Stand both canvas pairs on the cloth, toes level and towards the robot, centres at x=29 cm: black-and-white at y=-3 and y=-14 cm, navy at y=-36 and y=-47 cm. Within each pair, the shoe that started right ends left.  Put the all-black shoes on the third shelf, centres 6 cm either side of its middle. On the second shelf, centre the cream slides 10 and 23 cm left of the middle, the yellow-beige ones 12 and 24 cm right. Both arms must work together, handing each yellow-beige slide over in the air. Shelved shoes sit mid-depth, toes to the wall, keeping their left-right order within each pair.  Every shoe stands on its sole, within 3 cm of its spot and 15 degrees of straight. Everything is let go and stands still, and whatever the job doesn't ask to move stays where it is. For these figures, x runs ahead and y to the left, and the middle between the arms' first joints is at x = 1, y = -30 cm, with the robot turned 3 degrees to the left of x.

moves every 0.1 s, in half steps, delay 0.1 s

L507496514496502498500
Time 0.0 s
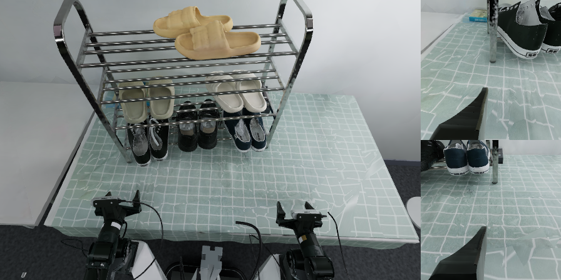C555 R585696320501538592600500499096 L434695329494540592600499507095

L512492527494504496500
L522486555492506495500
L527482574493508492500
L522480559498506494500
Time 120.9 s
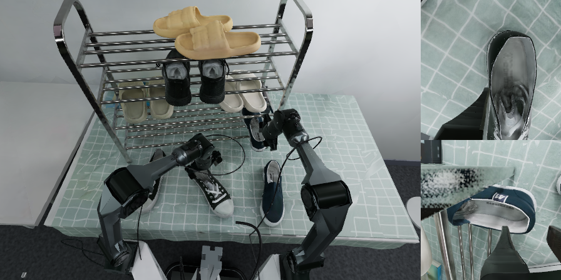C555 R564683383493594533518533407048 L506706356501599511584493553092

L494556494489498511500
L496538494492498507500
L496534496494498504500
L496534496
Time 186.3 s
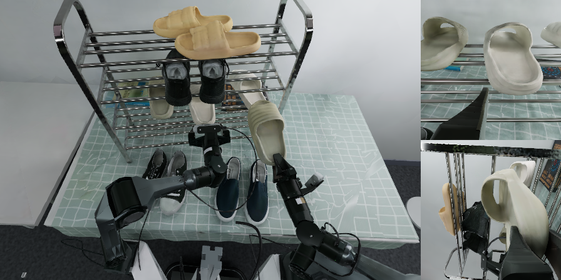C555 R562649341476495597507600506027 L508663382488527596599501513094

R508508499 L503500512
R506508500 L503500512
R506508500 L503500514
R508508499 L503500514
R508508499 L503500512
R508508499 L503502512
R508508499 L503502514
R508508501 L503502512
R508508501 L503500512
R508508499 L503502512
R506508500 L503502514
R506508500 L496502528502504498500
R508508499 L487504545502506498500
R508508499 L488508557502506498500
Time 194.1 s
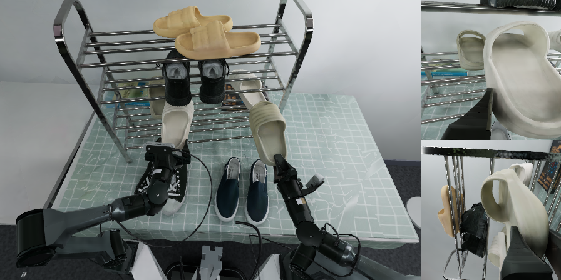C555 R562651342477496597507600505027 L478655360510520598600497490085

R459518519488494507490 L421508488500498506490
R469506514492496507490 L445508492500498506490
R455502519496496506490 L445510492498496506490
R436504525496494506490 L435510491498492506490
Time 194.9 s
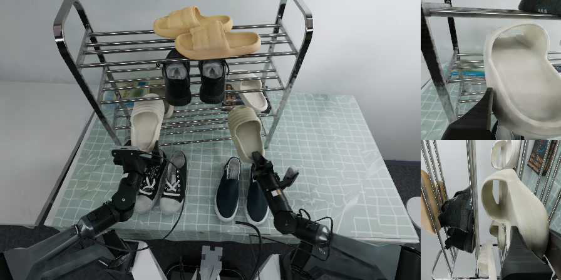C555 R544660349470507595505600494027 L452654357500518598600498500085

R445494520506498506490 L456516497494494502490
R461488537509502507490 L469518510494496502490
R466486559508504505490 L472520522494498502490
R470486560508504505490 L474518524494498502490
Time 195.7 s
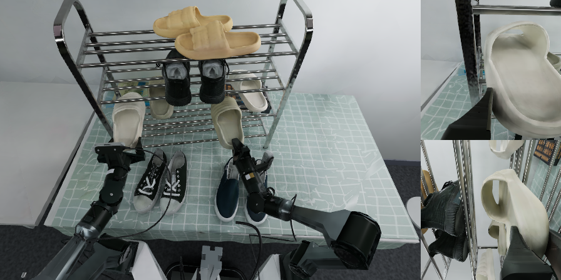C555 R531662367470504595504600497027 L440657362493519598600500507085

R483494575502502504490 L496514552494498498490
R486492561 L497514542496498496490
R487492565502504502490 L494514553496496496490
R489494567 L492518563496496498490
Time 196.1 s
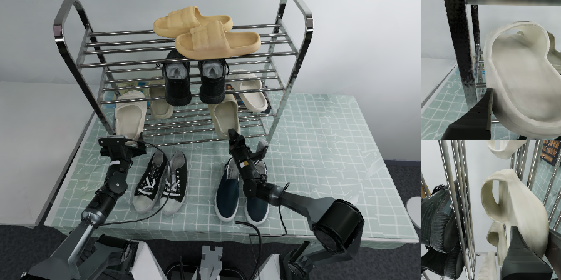C555 R529664377471505595504600496027 L440659369493523597600500507085

R492492557 L492512557
R493494549502502504490 L492512553498496498490
R493492541 L489508549
R493492539 L487508547500494498490
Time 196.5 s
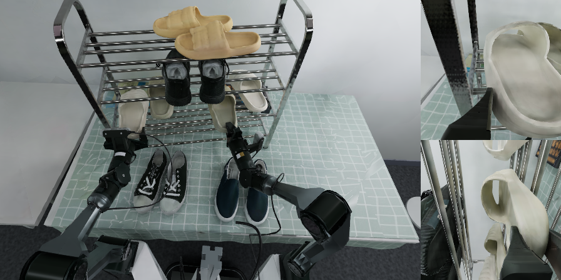C555 R527665386471506596504600495027 L440662378493526596600500507085

R494492532502502504490 L489506543500494498490
R496492526 L489504537
R497496520 L490504529
R499500516 L492506525
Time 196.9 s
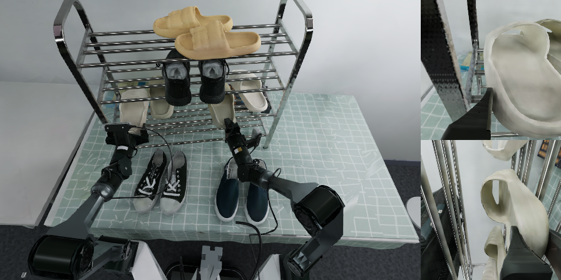C555 R526666390472506596503600495027 L439664382492528596600500508085

R499504516498502502490 L492506523502496498490
R499506516 L492508523
R499508516 L492510523
R501508510 L493508517
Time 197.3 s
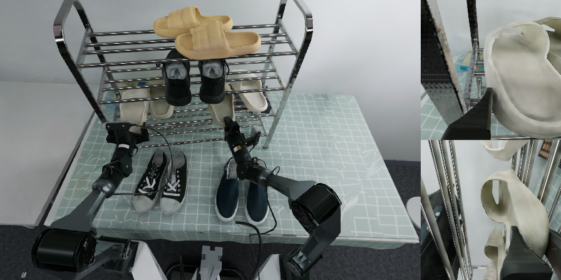C555 R526666392472505596503600495027 L438665385492528596600500508085

R503508508 L493506513
R502508506 L495506510
R502506504 L495506508
R502506504 L495506508
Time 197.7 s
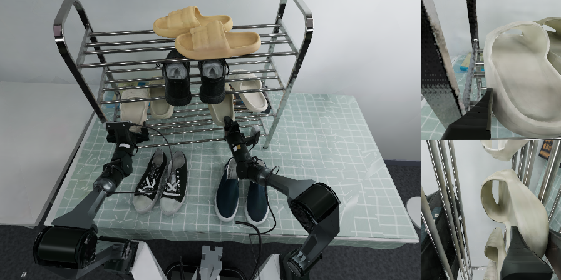C555 R526666393472505596503600495027 L438665385492527596600500508085

R502506504 L495506508
R502506504 L495504508
R502506504 L495506508
R502506504 L495506508
R502506502 L495506508
R502504502 L495506508
R502504502 L495506508
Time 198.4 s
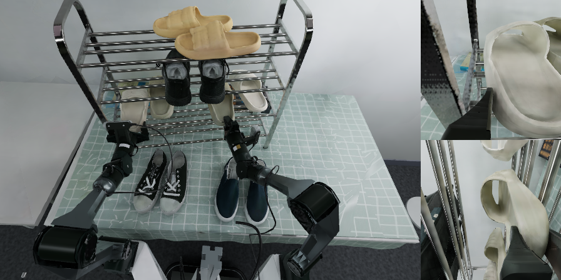C555 R526666393472505596503600495027 L438665385492527596600500509085

R502504502 L496504506
R502504500 L498502504
R502504500
R502504500
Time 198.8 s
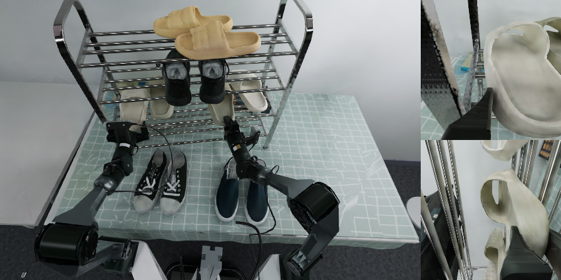C555 R526666393472505596503600495027 L438666386491527596600500509085

R502504500
hold
hold
hold
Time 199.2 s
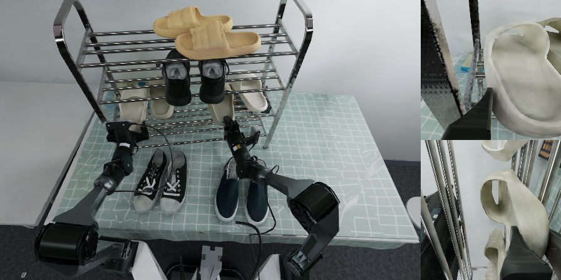C555 R526666393472505596502600495027 L438666386491527596600499510085

hold
hold
hold
R500502500500500498526 L500502500498500500514
R498502500500500498526 L500502500498500500511
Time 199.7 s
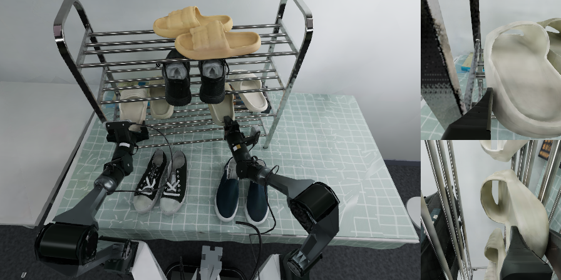C555 R526666393472506596502600495031 L437666386490527596599499510086

R500502500500500500521 L502500472498500500509
R498494498 L506500443
R504490470 L514500423500500502500
R510490441 L522504414
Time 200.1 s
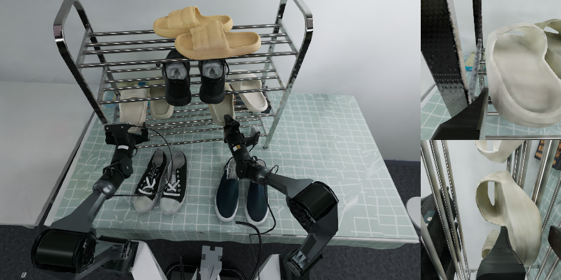C555 R527669393473508596503600492051 L438665380490526596599499511094

R520486418504500496500 L544504437502498502500
R524482410505500490500 L559502462504494500500
R519482432505500490500 L547502479502494500500
R519478463507500481500 L548500497500490502500
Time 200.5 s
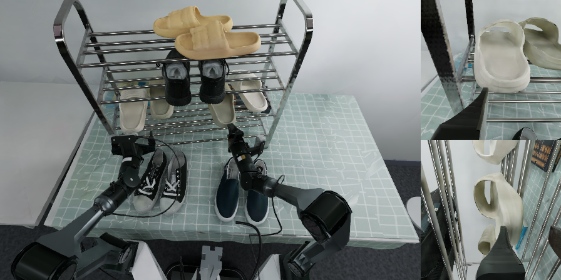C555 R531670380474511596508599490051 L447665372489524596599498512094

R519474483508502475500 L563498512498490502500
R521476490508502471500 L578494518498490502500
R522482496506500468500 L569492535496490502500
R522484500504500466500 L558492552496490504500
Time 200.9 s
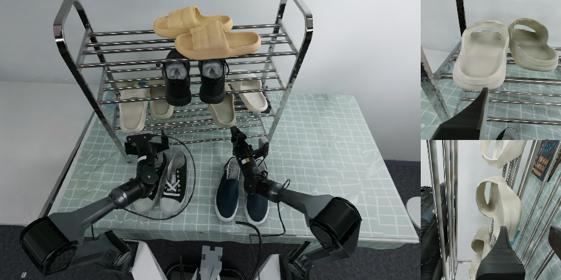C555 R533668379476513596522597493051 L458664375482525595598498519094

R522484504504502468500 L550492561496492504500
R527480510503502462508 L542494559498492504500
R529474516505502458508 L536496558498494502500
R532470520507502453512 L523498536
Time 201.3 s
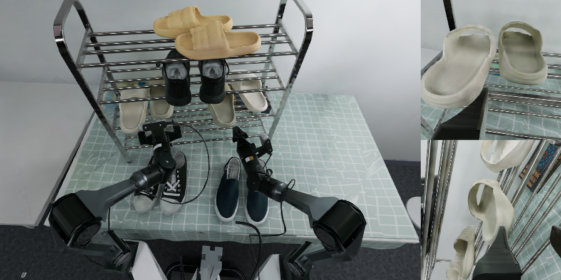C555 R538669380480519596543590491058 L465663386476526593597500525094

R534470522507502451509 L513500517
R534470522507500451512 L504500504
R534470522507500451509
R534470524507500451512
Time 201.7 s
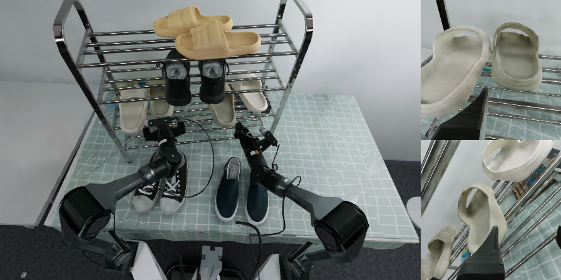C555 R544668384487524596567574491074 L467663388475527593597500526094

R534470524507502451509
R534470524505502452513
R534474526504502450509
R534478528502500450509
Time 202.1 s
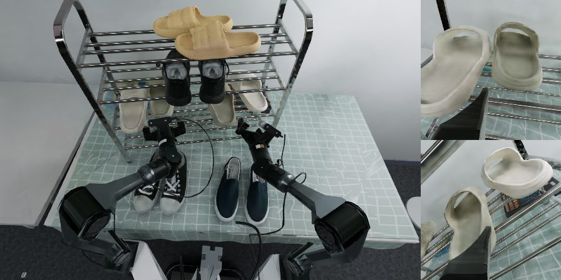C555 R549665388494526596584553491090 L467663388475527593597500526094

R532482528502500450506
R526482528502500450500
R520480527503500454500
R514480521504500466500
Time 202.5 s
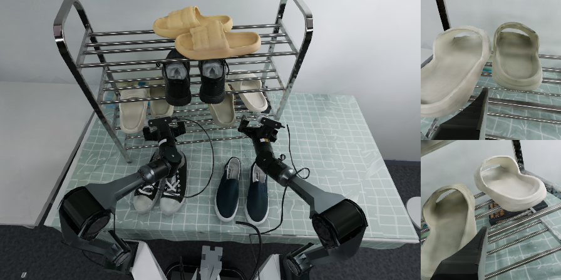C555 R554665393501527596596527492095 L467663388475527593597500526095

R511480519504500472500
R507482520504502474500
R505480520504502474500
R507480518504502478500
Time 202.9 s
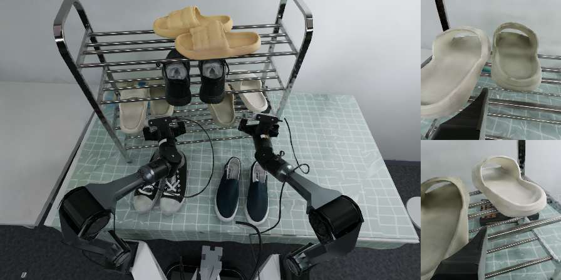C555 R555665396504528596599512493095 L467663388476527593597500525095

R507478516505502480500
R507476518504504478500
R507478514505504484500
R507480508507504491500
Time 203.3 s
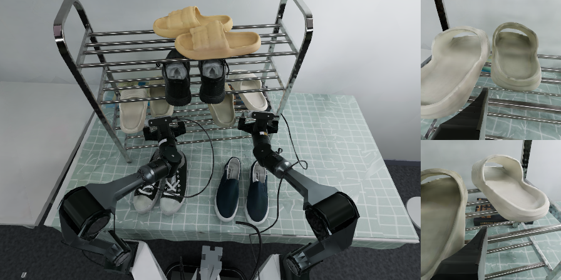C555 R555664398506528596600500493095 L467663388476527593597500525094

R504480504508502497500
R504480502506502500500
R504480502506502498500
R502480502506502500500
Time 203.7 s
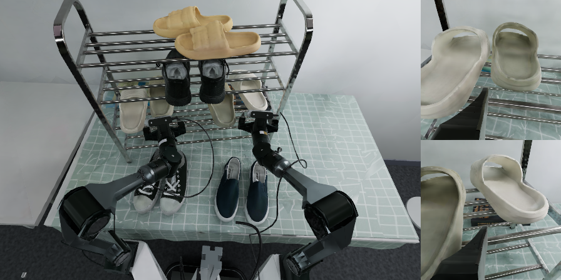C555 R555664398507528596600499493095 L467663388476527593597500525094

R502480502506502500500
R504480502506502500500
R504480502506502500500
R504480502506502500500
R504480502506502500500
R502480502506502500500
R504482502506502500500
R502486500
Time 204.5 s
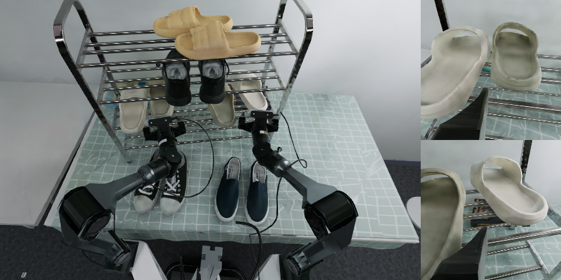C555 R555664399507527596600499493095 L467663388476527593597500525095

R502488500
R502488500
R500488500
R500488500
R500488500
R500488500
R500488500
R500490500
R500490500
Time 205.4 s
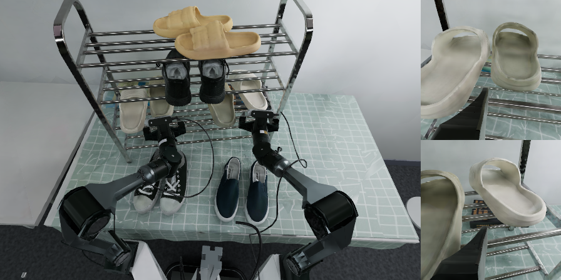C555 R556663399508526596600499492095 L467663388476527593597500525095

R500490500
R500490500
R500490500
R500490498
R500492498
R500494500
R500494498
R500494498
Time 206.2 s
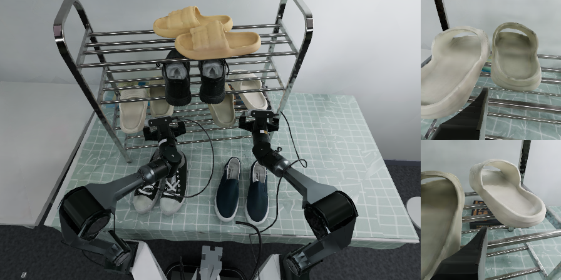C555 R556663399508526596600498492095 L467663388476527593597500525095

R500494498
R500494498
R500494498
R500494498
R500494498
R500494498
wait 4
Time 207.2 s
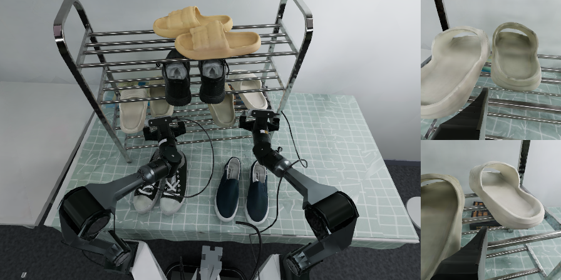C555 R556662399508525596600498492095 L467663388476527593597500525095

hold
L495506520
L491510541502498502500
L488514555
L490512561
L492510561
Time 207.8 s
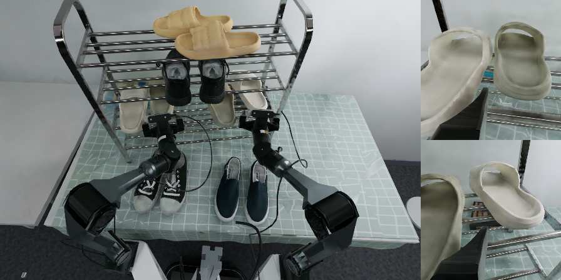C555 R556662399508525596600498492095 L464665395474526593597503526095

L492508561
L492508559
L492506557
L497504538
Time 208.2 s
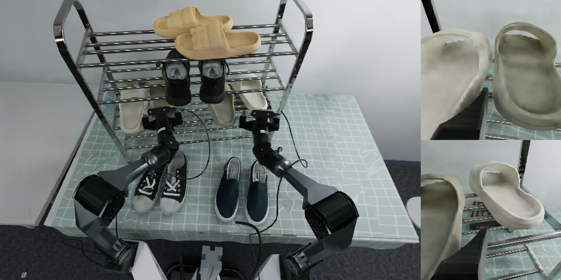C555 R556662399508525596600498492095 L462666404475526593597503526095

L501502520
L503500508502500496495
L502500506502500496495
L502500506502500498491
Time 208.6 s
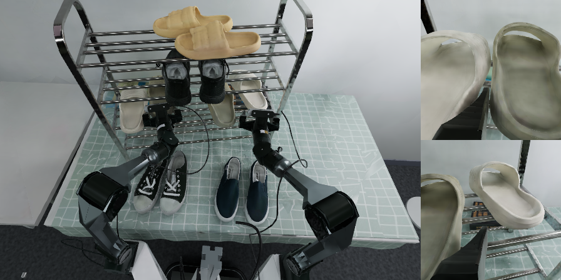C555 R556662399508525596600498492095 L462667406475526593597502525091

L500500504502500498491
L500500504502498498491
L502500504502498498495
L500500504502498498495
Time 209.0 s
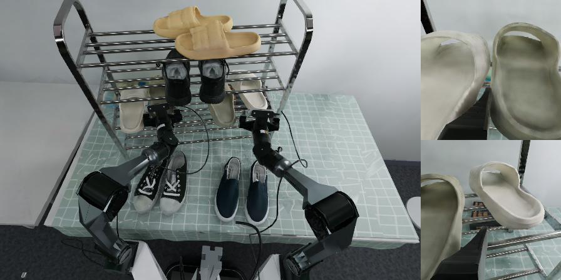C555 R556662399508525596600498492095 L462667407475526593597502525088

L500500504502498498495
L500500504502498498505
hold
hold
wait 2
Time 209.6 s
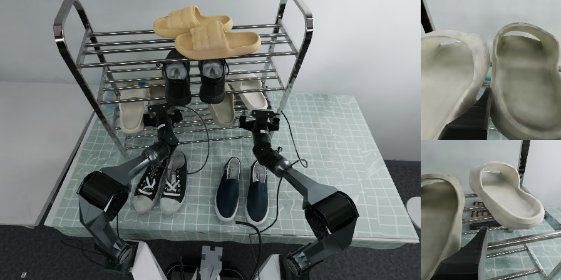C555 R556662399508525596600498492095 L462667407475525594597502525088

L504498474
L508498447
L508498421500502500500
L509496409498506498500
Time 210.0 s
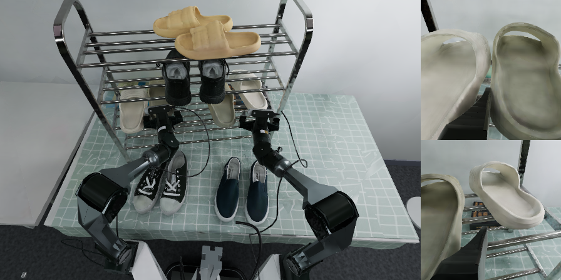C555 R556662399508525596600498492095 L463667401475525594597503525088

L505496431
L506496437498514496500
L505494435498524498500
L502496422498534498500
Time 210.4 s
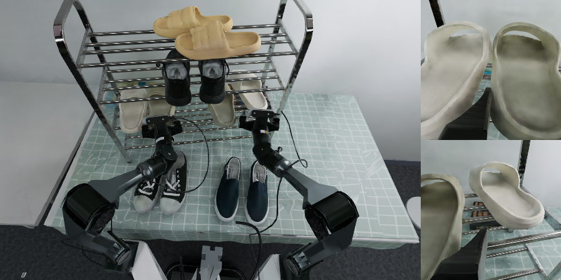C555 R556662399508525596600498492095 L463666390481526595598502519088

L504494414500542498500
L506494437500530498500
L498494438500526498500
L487492431502526498500
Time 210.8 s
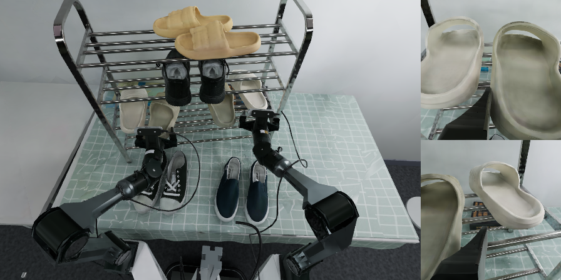C555 R556662399508525596600498492095 L464666379499527596600502501088

L483494433502524498500
L481494429502524498500
L478492423502524500500
L479494431502520500500
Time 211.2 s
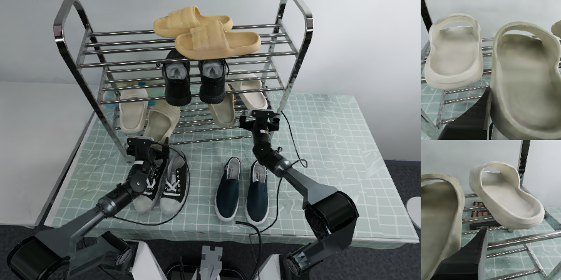C555 R556662399508525596600498492095 L460666367512527595599500488088

L479500427496518500500
L476504423490518501500
L484504443492512503500
L493516456484512505500
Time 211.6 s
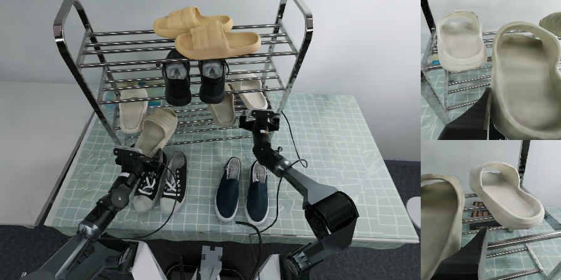C555 R556662399508525596600498492095 L455665356519530593598499480088

L495526462474510508500
L500532470465508509500
L502534476459506509500
L503534484459502509500
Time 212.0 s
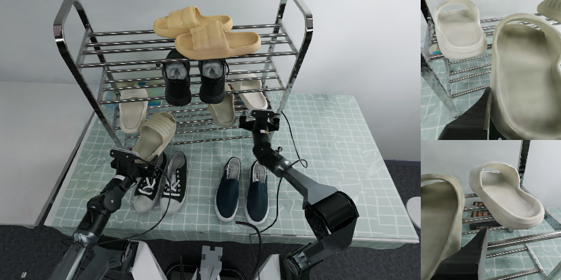C555 R556662399508525596600498492095 L455667352521543588597501476088

L501534486457500509500
R501508520500504502500 L501538490455498509500
R503516540500506504500 L503536490457498509500
R504518552498506504500 L505536492457496509500
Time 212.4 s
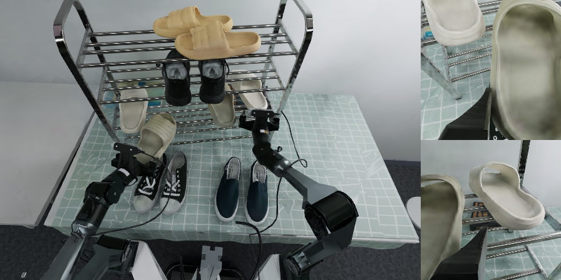C555 R555662401509525596600500491095 L455671352518562577597501476087

R508520552 L507532491459496509500
R507514536 L507524491470496504500
R504514530 L509520491472494504500
R502516528 L514520493474492504500
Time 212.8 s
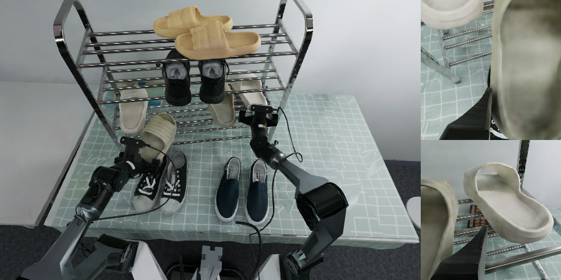C555 R557664407511525596599500488095 L456674352514575565598500479086

R500516528 L514518493474492504500
R500514522 L510512493482494503500
R497512520 L508510493486496503505
R497512520 L508508495490496503500
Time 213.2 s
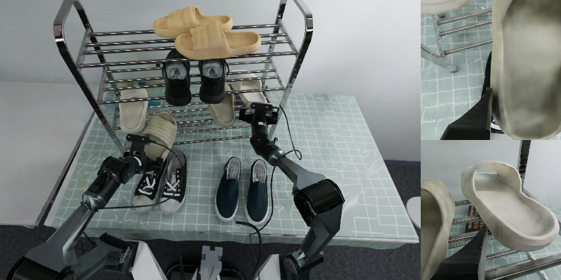C555 R558665410512525596599500488095 L458677352510582557598500483085

R498512522 L508508495490496503500
R500514522 L510508495488496503500
R499512520 L508508495490496501500
R499512514 L506506494492498501500
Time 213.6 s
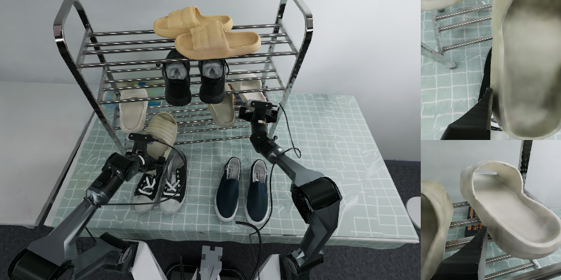C555 R558666412511525596599500488095 L459677352508584553599500485085

R499510510 L502506494
R501508508 L502506494
R501508508 L500506494
R501508508 L500504494
R500508506 L500504494
R500510506 L500504494
R500510506 L500506494
R500508506 L502506494
R500508506 L502504496
R500510506 L500504496
R500510506 L500504496
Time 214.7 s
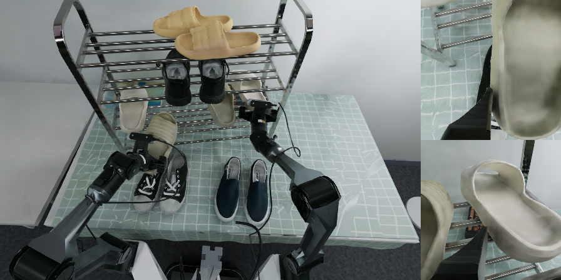C555 R557666413511525596599500489095 L459677352507585553599500486085

R500510506 L500504496
R501508508504498500500 L499486484504502502490
R501508510512498499500 L498468472510502499490
R501506508512498499500 L479456461510502497490
R502508504512500497500 L465450460508502495490
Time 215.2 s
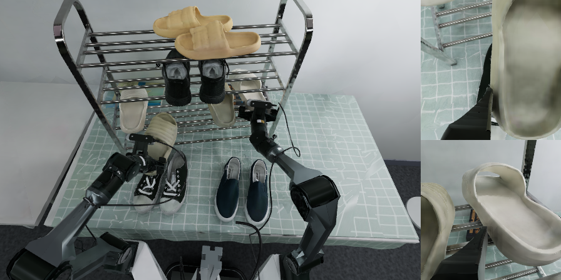C555 R557665414509520598599502490095 L458675349507584554599501486085

R504510502506502498460 L453454461506506496490
R504510502502502498460 L451456459504508494490
R505506486500500498460 L447460460506506494490
R506500471502500498460 L451466463508502495490
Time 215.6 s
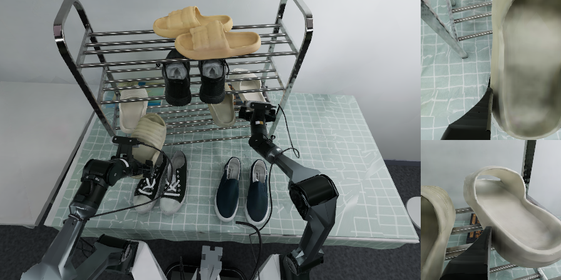C555 R557665414509517598600501490086 L448669342509584553599498487085

R504500470502500498460 L466474472508502497490
R504496466 L472482478510496499490
R504492466502500498490 L475488482512490501490
R500490468 L477492484512488501490
